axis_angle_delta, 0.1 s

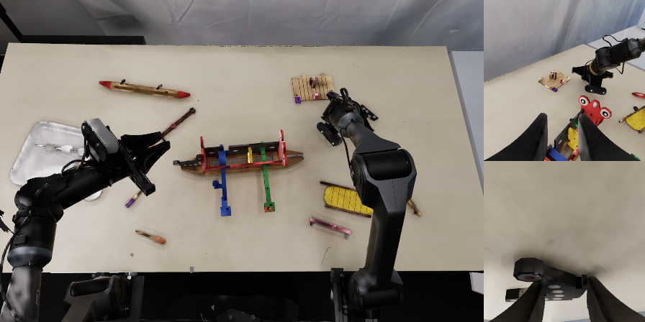R 496 -349 16, 42 -49 -77, 76 65 1, 31. L 273 147 313, 59 -76 -27, -76 -63 14, 20. Camera 7 2 933, 34 -2 -94, 0 -100 2

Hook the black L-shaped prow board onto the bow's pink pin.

right position: -0.3 0.0 2.3; rotation: -0.73 0.65 -0.21 0.6; gripper: 0.0
left position: 0.0 0.0 0.0; gripper: 2.1
